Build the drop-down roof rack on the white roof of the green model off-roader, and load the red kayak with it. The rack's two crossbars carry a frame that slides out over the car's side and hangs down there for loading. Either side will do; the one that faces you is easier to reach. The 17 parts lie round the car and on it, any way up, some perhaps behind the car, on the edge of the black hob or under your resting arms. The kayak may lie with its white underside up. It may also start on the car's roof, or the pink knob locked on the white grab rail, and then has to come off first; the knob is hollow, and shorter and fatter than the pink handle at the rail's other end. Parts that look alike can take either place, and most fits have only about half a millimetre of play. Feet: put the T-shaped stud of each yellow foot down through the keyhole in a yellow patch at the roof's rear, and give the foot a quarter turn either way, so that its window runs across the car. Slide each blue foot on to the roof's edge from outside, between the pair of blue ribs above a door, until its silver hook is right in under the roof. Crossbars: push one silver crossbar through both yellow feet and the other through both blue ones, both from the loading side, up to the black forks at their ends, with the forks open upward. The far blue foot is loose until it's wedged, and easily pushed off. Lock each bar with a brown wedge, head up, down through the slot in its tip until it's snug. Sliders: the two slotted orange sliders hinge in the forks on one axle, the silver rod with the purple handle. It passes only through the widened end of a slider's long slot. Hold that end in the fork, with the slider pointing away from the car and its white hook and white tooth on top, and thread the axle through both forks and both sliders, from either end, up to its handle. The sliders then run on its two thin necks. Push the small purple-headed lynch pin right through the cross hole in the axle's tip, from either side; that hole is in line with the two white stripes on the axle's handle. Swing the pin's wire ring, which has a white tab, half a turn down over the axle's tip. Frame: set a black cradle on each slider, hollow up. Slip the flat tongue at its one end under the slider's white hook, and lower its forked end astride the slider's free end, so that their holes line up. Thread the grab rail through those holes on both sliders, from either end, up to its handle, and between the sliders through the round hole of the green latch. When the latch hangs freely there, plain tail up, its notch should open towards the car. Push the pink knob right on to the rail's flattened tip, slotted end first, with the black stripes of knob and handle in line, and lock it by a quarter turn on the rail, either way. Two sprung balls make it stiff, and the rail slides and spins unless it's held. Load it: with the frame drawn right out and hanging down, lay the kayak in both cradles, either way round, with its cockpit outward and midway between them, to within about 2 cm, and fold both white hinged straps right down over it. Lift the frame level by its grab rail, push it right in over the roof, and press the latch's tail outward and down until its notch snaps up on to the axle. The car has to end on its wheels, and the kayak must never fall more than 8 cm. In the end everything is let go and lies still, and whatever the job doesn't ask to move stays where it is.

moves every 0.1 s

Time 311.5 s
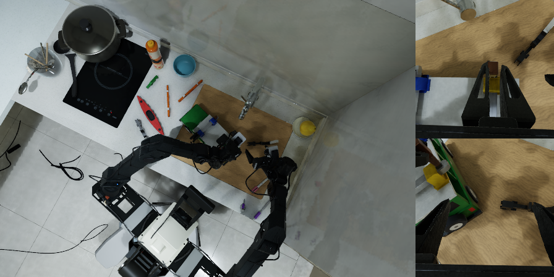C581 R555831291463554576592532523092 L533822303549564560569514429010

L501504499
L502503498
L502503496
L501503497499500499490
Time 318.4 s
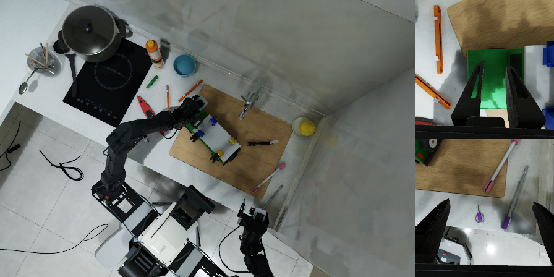C581 R550818228525571566593501464092 L491831335540581542566507425022

L489511520499499503500
L491513519499499502500
L491516523498499501500
L485520531497498503500
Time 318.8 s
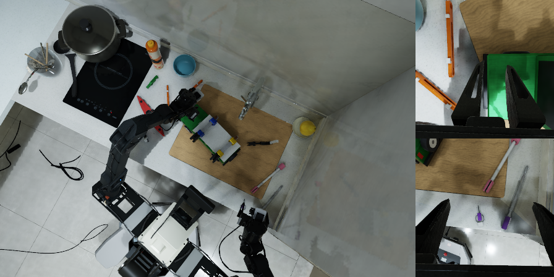C581 R550818228525571566593501464092 L486837344537583541566506425022

L488522532497499503500
L489523532498498502500
L490526530497498502500
L493518518498499502500
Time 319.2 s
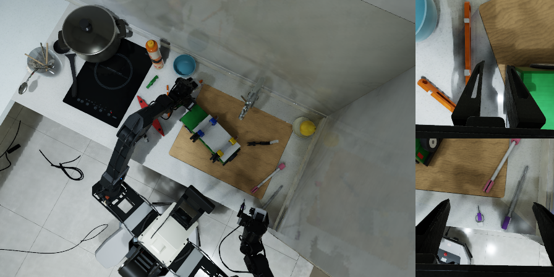C581 R550818228525571566593501464092 L482844356535585539568506427022

L495517517498499502500
L497516517
L497516520
L496517515498499501500
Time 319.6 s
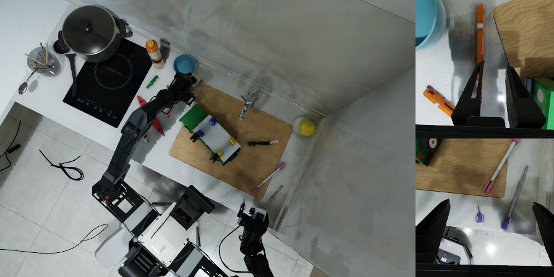C581 R550818228525571566593501464092 L481849363535586538568505427022

L498513511
L499510509
L500508507
L500508506
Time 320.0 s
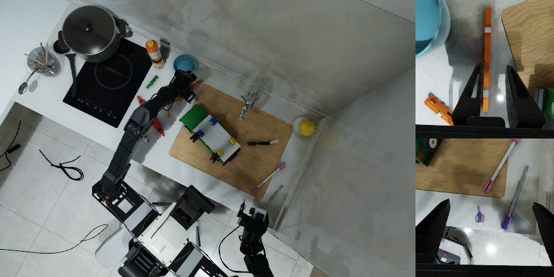C581 R550818228525571566593501464092 L481852366534586538569504428022

L500507506
L500506505
L500506505
L500506505499500501500
